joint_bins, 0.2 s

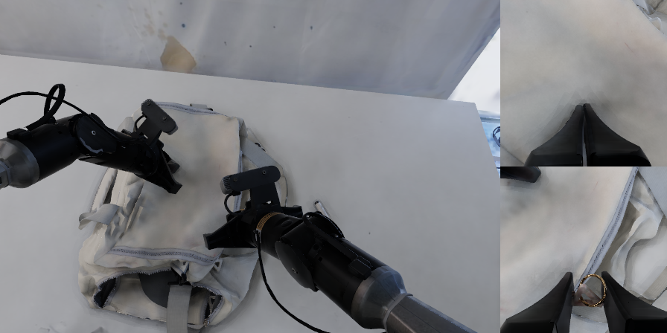R joints 47 97 -59 5 19 14, 296 19 128, 42 46 -78, 53 -83 -20, 26. L joints -12 97 -63 -28 34 47, 388 173 120, 39 -30 -87, -61 -79 -1, 0. Camera 83 -32 640, 53 8 -84, 15 -99 0

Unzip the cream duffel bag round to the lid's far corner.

122 138 118 128 127 142 0 128 128 128 128 128 128 0
